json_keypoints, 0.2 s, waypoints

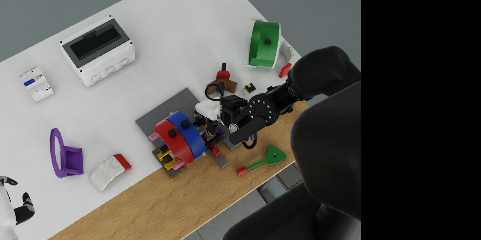R 410 -66 55, -12 68 -72, 99 6 -11, 22, tips -110 116 151, -124 163 166, -106 114 121, -122 112 104, -143 110 95. L 416 408 291, 46 -64 -61, 88 24 42, 25, tips 48 114 186, 51 175 197, 52 125 145, 71 130 131, 93 133 126. Camera 27 244 1173, 36 -22 -91, -52 -85 0
{"right": {"points": [425.1, -147.1, 141.7, 389.9, -66.9, 57.0, 431.1, -64.5, 52.4], "thumb": [-110.4, 116.0, 150.8], "index": [-123.7, 163.1, 165.5], "middle": [-106.3, 114.0, 121.1], "ring": [-122.0, 112.1, 104.1], "little": [-143.3, 110.0, 95.2]}, "left": {"points": [359.8, 484.8, 365.0, 435.4, 413.6, 300.7, 395.8, 402.8, 282.0], "thumb": [48.2, 113.6, 186.5], "index": [51.3, 174.6, 197.2], "middle": [52.4, 124.8, 144.7], "ring": [70.6, 129.6, 131.2], "little": [92.7, 133.1, 125.7]}}

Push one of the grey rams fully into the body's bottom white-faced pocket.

{"right": {"points": [424.8, -144.2, 141.7, 399.8, -62.7, 56.6, 419.7, -61.4, 54.3], "thumb": [-110.4, 115.9, 150.8]}, "left": {"points": [360.3, 486.0, 364.2, 437.6, 414.7, 301.2, 393.7, 402.7, 280.7], "thumb": [48.3, 114.3, 186.4], "index": [51.4, 173.8, 197.1]}}
